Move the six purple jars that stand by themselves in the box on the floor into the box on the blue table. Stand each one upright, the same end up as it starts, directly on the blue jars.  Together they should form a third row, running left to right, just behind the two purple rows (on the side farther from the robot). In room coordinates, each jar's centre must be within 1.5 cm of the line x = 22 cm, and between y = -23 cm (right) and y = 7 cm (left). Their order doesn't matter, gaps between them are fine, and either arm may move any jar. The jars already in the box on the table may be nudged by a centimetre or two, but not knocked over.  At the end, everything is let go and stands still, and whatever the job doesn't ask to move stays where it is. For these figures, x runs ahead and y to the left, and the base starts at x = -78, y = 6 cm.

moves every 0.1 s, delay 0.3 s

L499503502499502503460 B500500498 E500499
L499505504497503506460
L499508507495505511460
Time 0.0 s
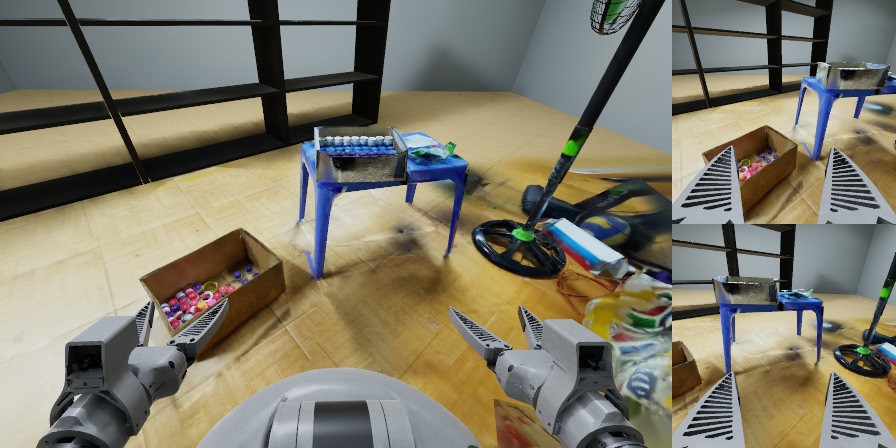C538 R574613325501535594600495500118e554560165 L437607325495534594600500505119e444558161 E500539

L497508509495507514480
L496510511494509518489
L498512512493511521500
L498512513492514522500
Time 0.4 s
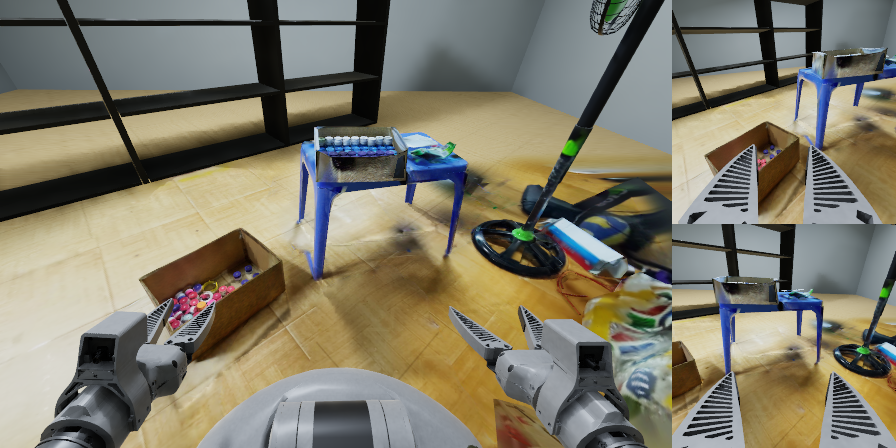C538 R574613325501535594600495500118e554560165 L436611327496539592599511499060e438562164 E500539

L497513513492515523500
L497513514493516523500
L497514513492516522500
L495516512492516522500
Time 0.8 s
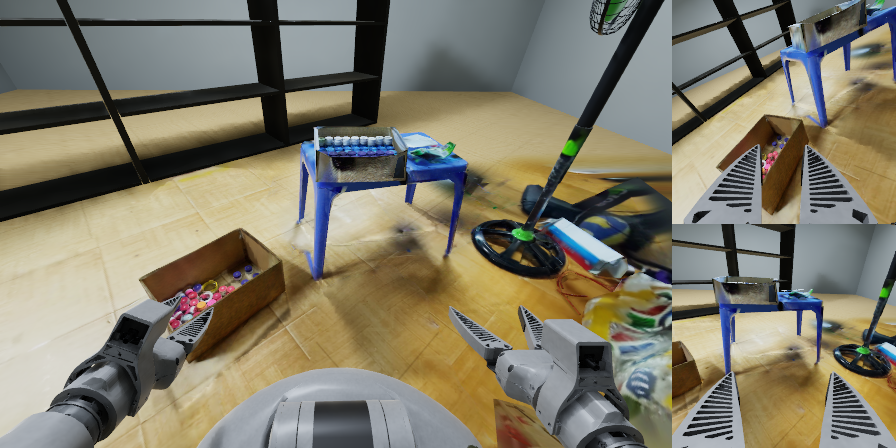C538 R574613325501535594600495500118e554560165 L434617330498549587591538481054e421568173 E500539

L494515512493517523500
L494516511493518522500
L494517510492519521500
L493517509492519521500
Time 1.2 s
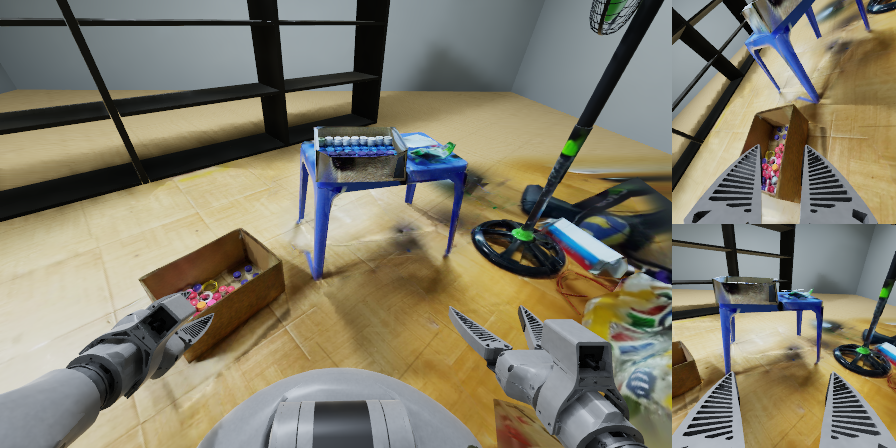C538 R574613325501535594600495500118e554560165 L432623335500559581568559457054e400566191 E500539

L494517508493520521500
L495518507493521520500
L495520505492521519500
L494520504492522519500
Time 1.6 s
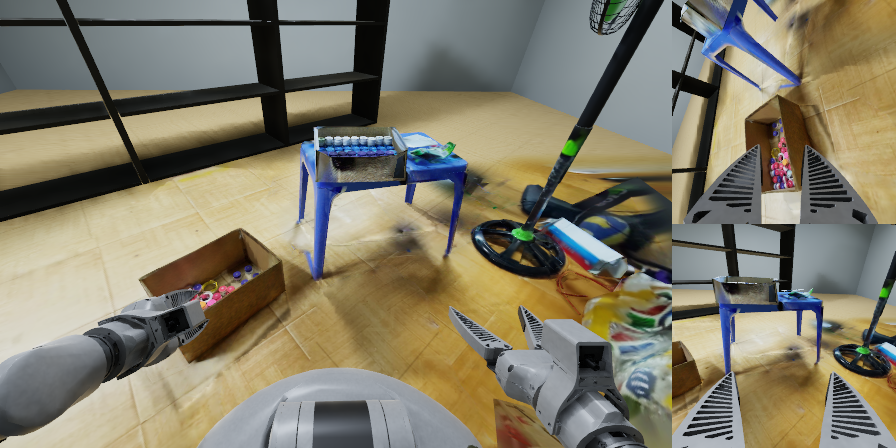C538 R574613325501535594600495500118e554560165 L429629339502568574535569436054e386554208 E500539

L494520503492522518500
L494521501492522517500
L493520502493522517500
L492521502493523517500
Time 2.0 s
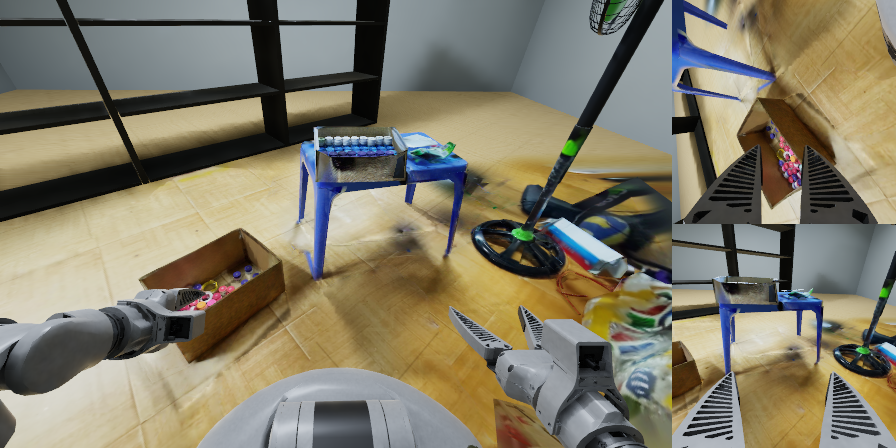C538 R574613325501535594600495500118e554560165 L427636342503575566495566425054e380542221 E500539

L492520502493524516500e500495518
L492519501493524515500e501497517
L491514505494523515500
L490515505494524514500
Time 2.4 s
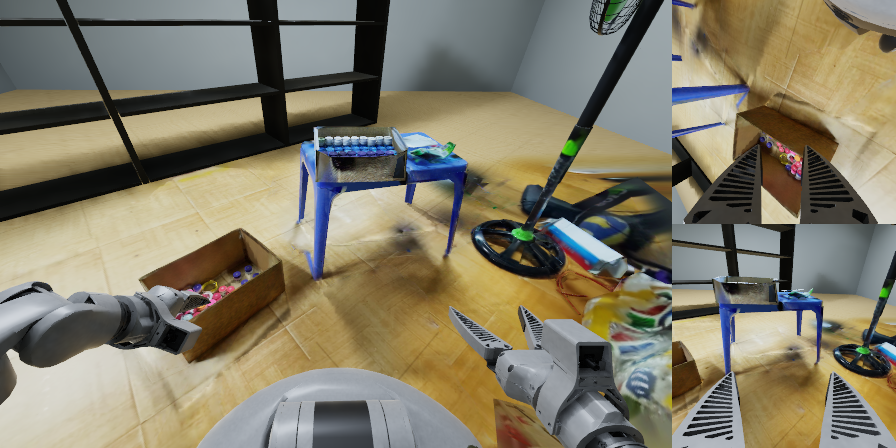C538 R574613325501535594600495500118e554560165 L424643343504583556457552426054e379535230 E500539

L490515504494525514500
L490515504494525513500
L491515504495525512500e502509520
L489504516497528512500
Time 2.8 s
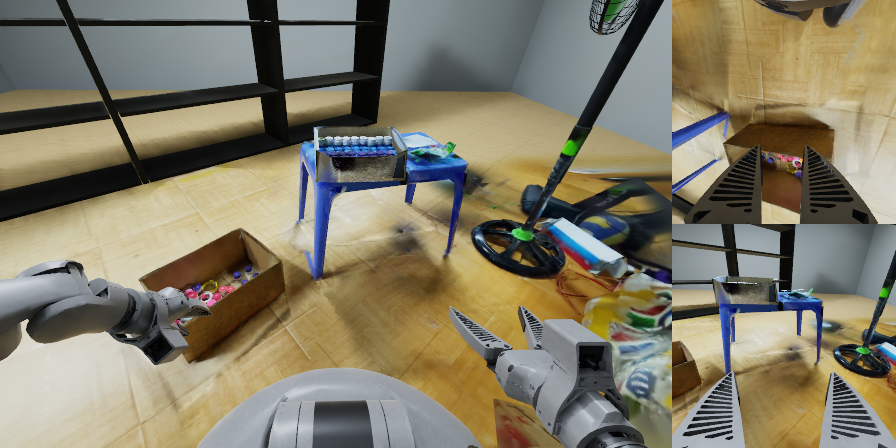C538 R574613325501535594600495500118e554560165 L421651343504589546425533443054e380532238 E500539

L488499524498529512500
L487499523498530512500e500526520
L488500523498532511500e501535518
L492499521498528509500e503535517
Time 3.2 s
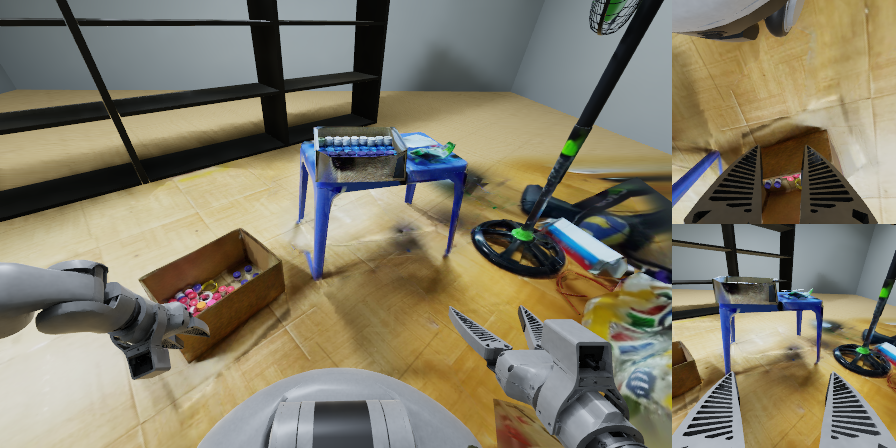C538 R574613325501535594600495500118e554560165 L419661338504594534407516466054e381535246 E500539

L497498517498521505500
L500501509498514503500
L499502505499510502500
L500500504500505501500
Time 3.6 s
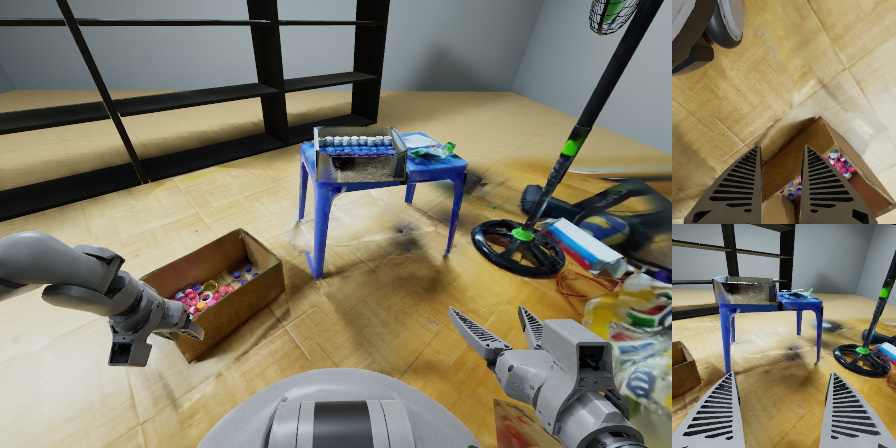C538 R574613325501535594600495500118e554560165 L413665342503596528400502503054e381545252 E500539

hold
hold
hold
hold
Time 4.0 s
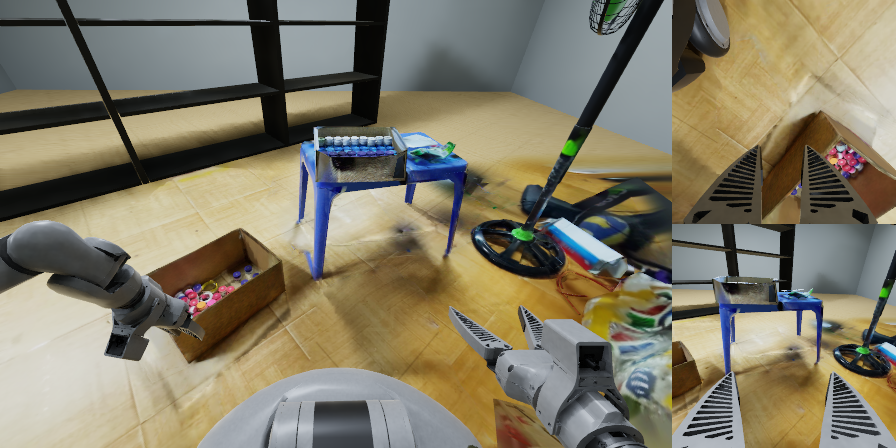C538 R574613325501535594600495500118e554560165 L413665343503596526401499515054e382547255 E500539

hold
B505500500
B510499500
B515499500
B519499500
B521499500
B522498500
B522498500
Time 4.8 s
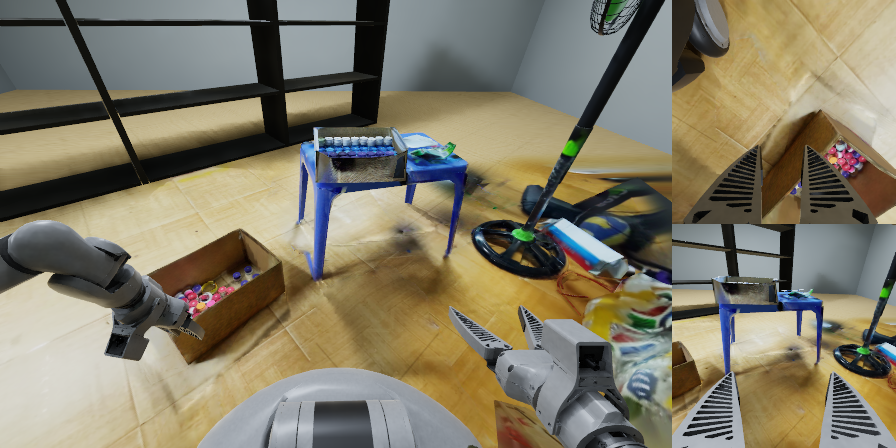C538 R574613326501535594600495500118e554560166 L413665344503597526401499515054e382548256 E500539

B522498500
B522498500
B522497500
B522497500
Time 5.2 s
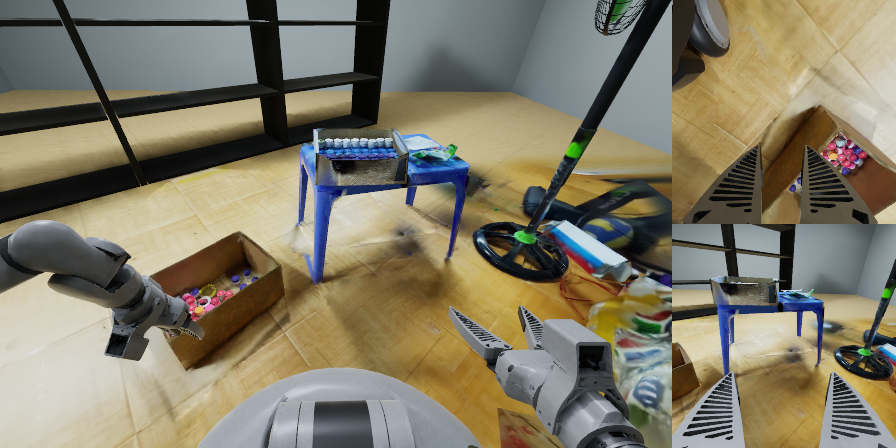C537 R573610328500535594600495501118e555557167 L412662344503597526401499514054e382545256 E500539

B522497500
B522497500
B522497500
B522497500
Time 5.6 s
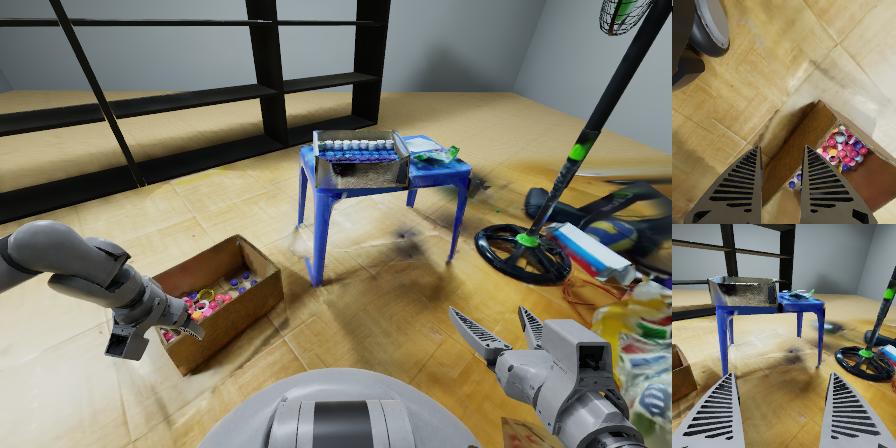C538 R571614325503535594600495498118e547561165 L410666347504597526401499517054e377548259 E500539

B522497500
B522497500
B522497500
B522496500
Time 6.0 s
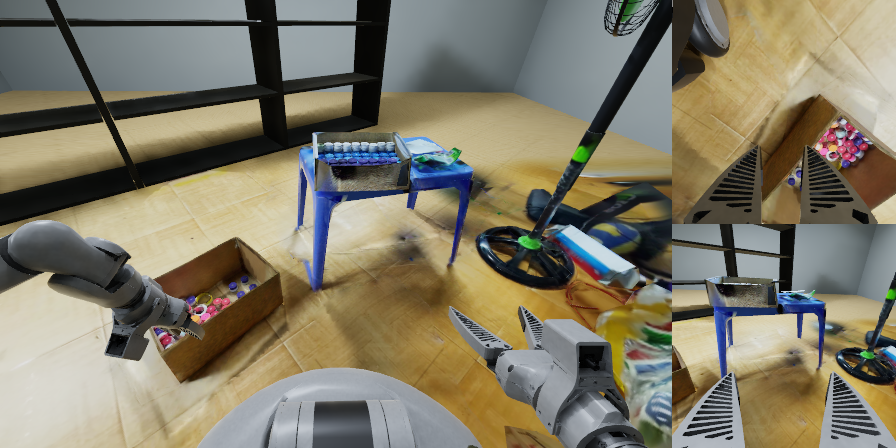C537 R569615327500535594600495502118e552563167 L408668342503597526401499513054e378550253 E500539

B522496500
B522496500
B522497500
B522497500
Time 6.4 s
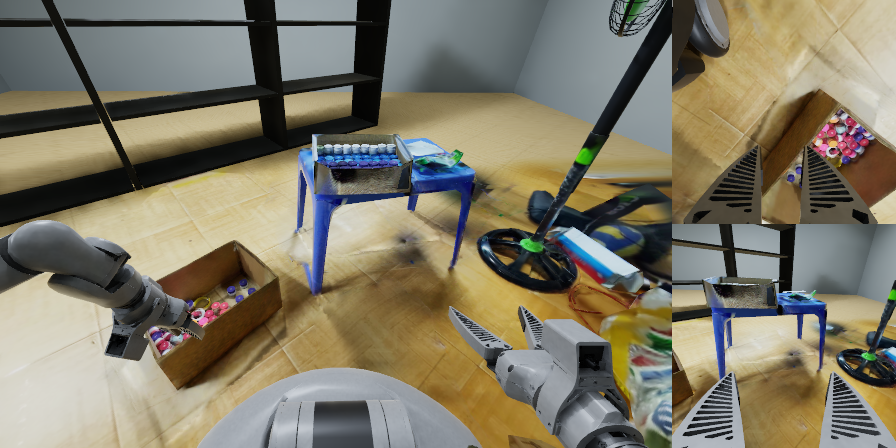C537 R572610328501535594600495500118e552557168 L411662346503597526401499515054e379545258 E500539

B522497500
B522497500
B522497500
B522497500
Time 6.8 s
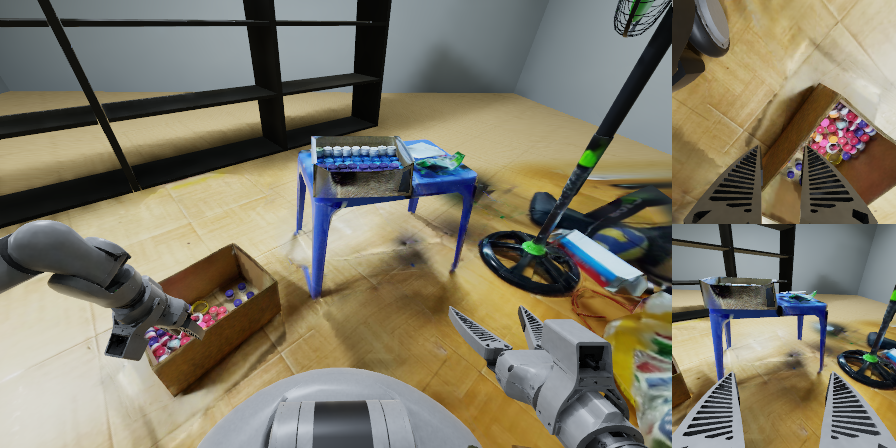C538 R574612326501535594600495501118e554559166 L412664344503597526401499514054e381546256 E500539

B522497500
B522497500
B522497500
B522497500
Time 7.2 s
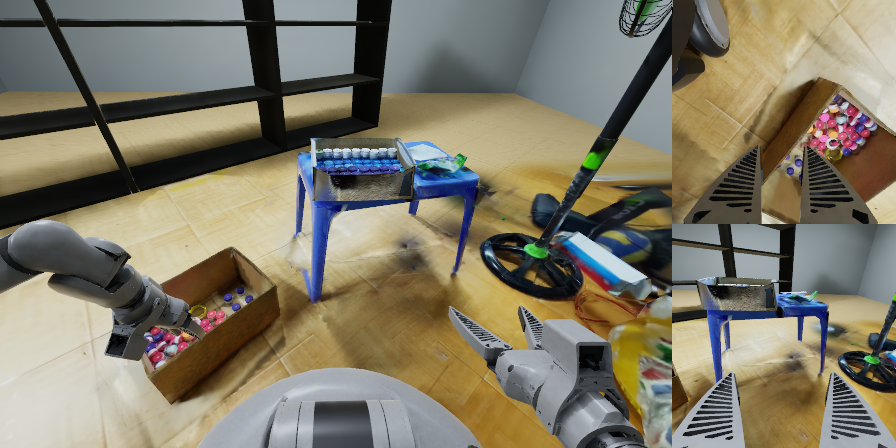C538 R572612333500535594600495501118e554559173 L411664350503597526401499514054e380546261 E500539

B522497500
B522497500
B522496500
B522496500
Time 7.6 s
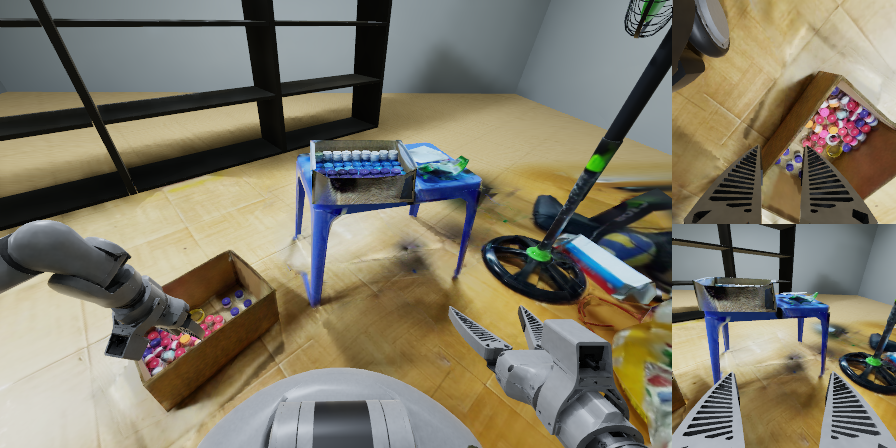C538 R573616330501535594600495501118e554564170 L412668348503597526401499514054e381551259 E500539

B522496500
B522497500
B522497500
B522497500
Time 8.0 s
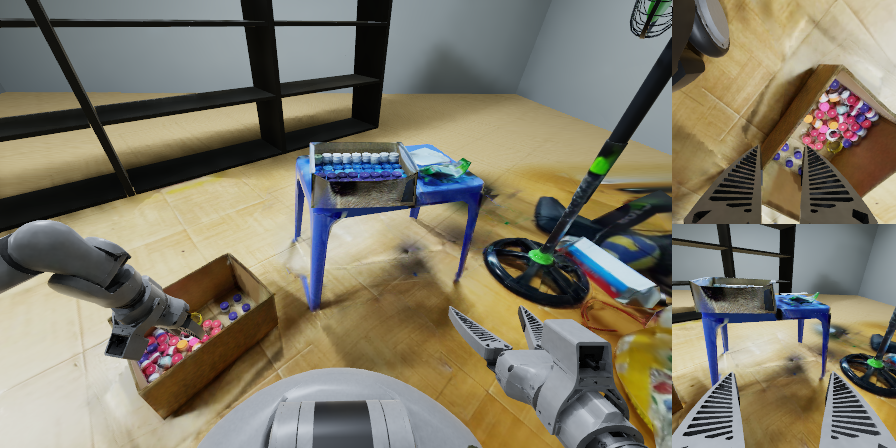C538 R573609329501535594600495501118e553556169 L412661347503597526401499514054e381544259 E500539

B522497500
B522497500
B522497500
B522497500
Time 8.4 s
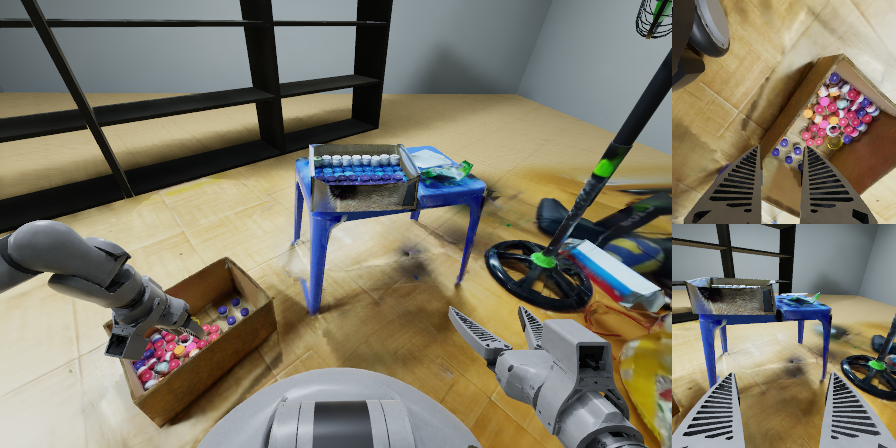C538 R570613325502535594600495500118e550560166 L409665344503597526401499515054e378548256 E500539

B522497500
B522497500
B522497500
B522497500
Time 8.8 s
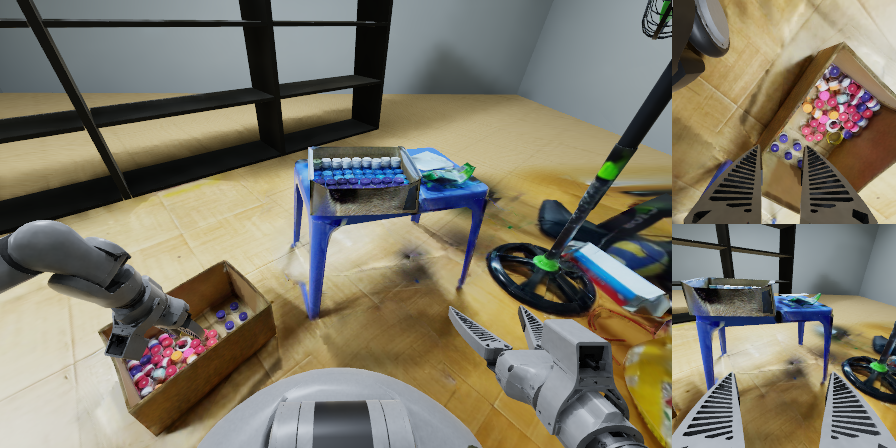C538 R570613322502535594600495500118e549560162 L408665341503597526401499515054e377547253 E500539

B522497500
B522497500
B522496500
B522496500
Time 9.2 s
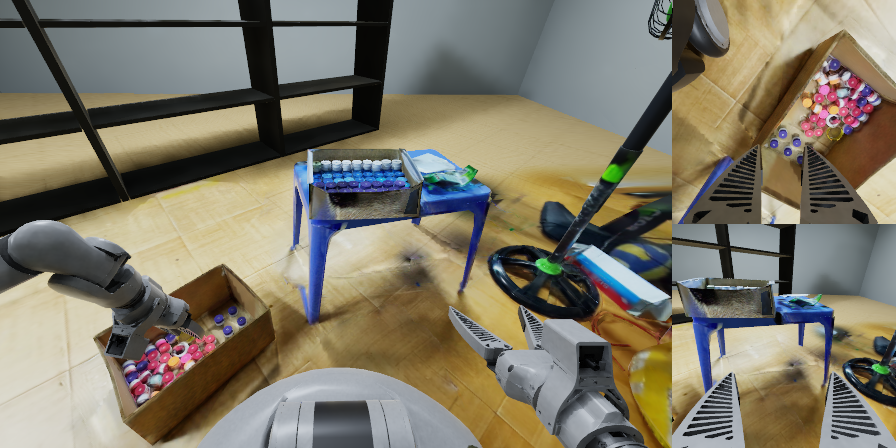C538 R572610327501535594600495501118e553557167 L410662344503597526401499514054e380545256 E500539

B522496500
B522497500
B522497500
B522497500
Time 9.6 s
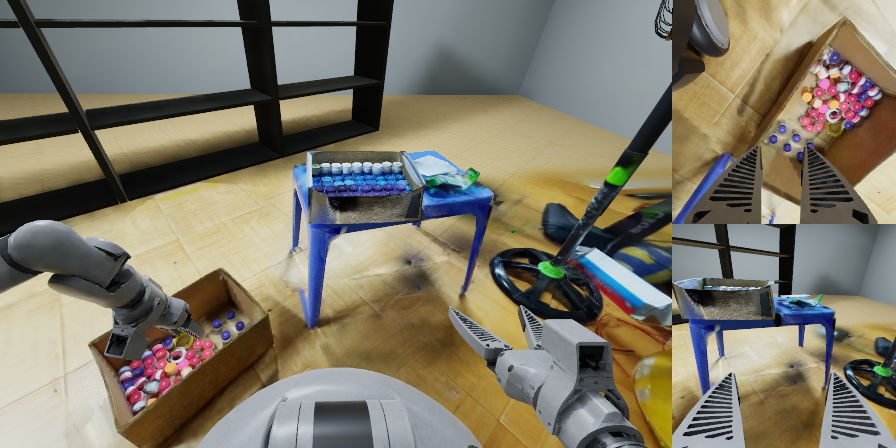C538 R569608329501535594600495500118e549556169 L408661348503597526401499515054e376543260 E500539

B522497500
B522497500
B522497500
B522497500
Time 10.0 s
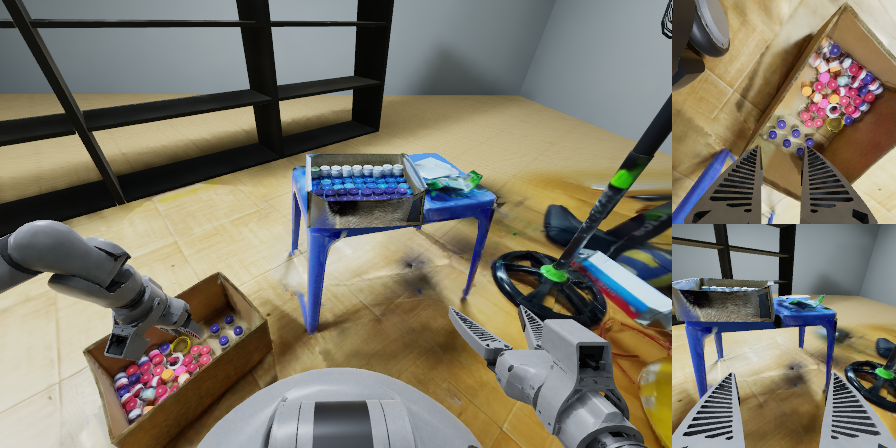C538 R568617325503535594600495499118e545564165 L407669346504597526401499516054e374551259 E500539

B522497500
B522497500
B522497500
B522497500
